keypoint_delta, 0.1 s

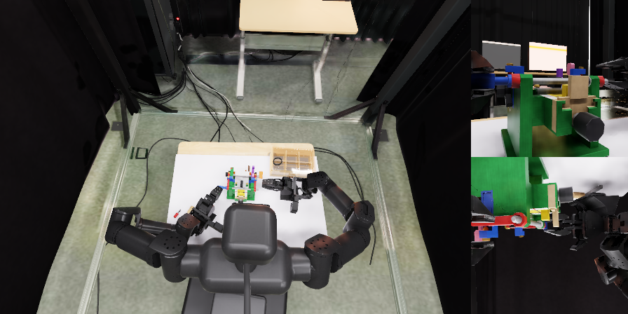R 154 1207 478, -99 -3 12, 4 -100 5, 19. L -71 1222 453, 55 0 83, 0 100 0, 18. Camera 1337, 1 89 46, 100 -1 0

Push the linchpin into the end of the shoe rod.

R534488478501500518506488529 L500500500500482500500518500
